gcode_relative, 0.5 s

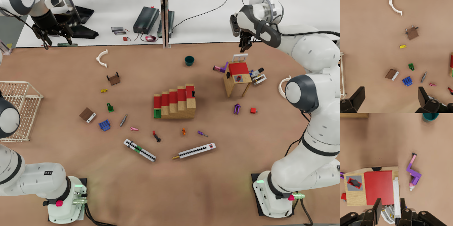R 684 -411 287, -2 1 -100, 100 3 -2, 35. L 571 469 462, -3 -5 -100, -1 -100 5, 88. Camera -157 -10 1206, 44 0 -90, -2 -100 -1

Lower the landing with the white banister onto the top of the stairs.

T1 G91 G1 X0.8 Y1.5 Z-12.9 A0.0 B0.1 C0.6 S34.5
